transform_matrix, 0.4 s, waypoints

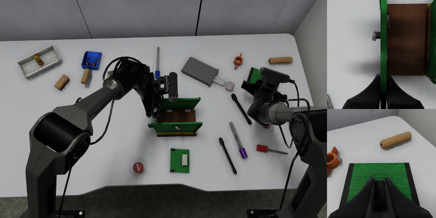R 461 -345 50, 80 -32 -50, -38 -93 -2, 14. L 374 26 62, 0 -25 -97, -100 0 0, 6. Camera 9 2 853, 40 0 -92, -1 -100 -1
right matrix: 0.460 -0.378 0.803 0.461 -0.207 -0.925 -0.318 -0.345 0.864 -0.020 -0.504 0.050; gripper: 0.014
left matrix: 0.004 -1.000 0.002 0.374 -0.969 -0.004 -0.248 0.026 0.248 -0.001 -0.969 0.062; gripper: 0.006

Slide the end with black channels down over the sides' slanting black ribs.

right matrix: 0.483 -0.376 0.791 0.483 -0.596 -0.803 -0.018 -0.280 0.642 -0.462 -0.612 0.098; gripper: 0.000
left matrix: 0.003 -1.000 0.002 0.374 -0.969 -0.003 -0.247 0.026 0.247 -0.001 -0.969 0.061; gripper: 0.000
